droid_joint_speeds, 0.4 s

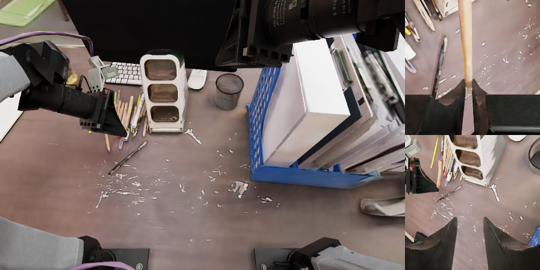R joints 21 82 98 -55 -15 20, 319 -45 336, 60 52 -61, 31 -85 -42, 32. L joints 14 99 74 -62 39 30, 303 207 119, 19 -61 -77, -35 -77 52, 8. Camera 55 -1 557, 48 0 -88, 0 -100 0

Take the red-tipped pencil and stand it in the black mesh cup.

[0.33, 0.46, -0.33, 0.75, -0.13, 0.41, 0.63, -0.08, 0.01, -0.06, 0.02, 0.30, 0.31, 1.00]
